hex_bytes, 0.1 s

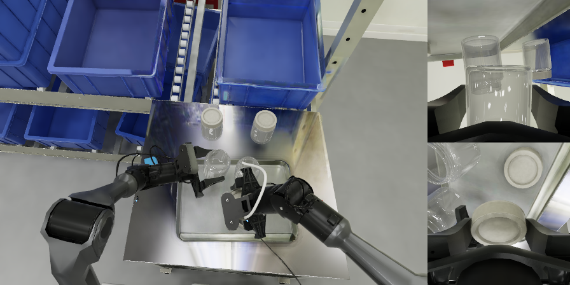R 72 675 186, -35 91 20, 18 28 -94, 73. L 12 722 312, 92 29 27, -25 -12 96, 74. Camera 819, 1 88 48, 100 -1 0

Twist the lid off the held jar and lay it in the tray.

80482C85A7D180286555482B7EF81D8067F27BD558
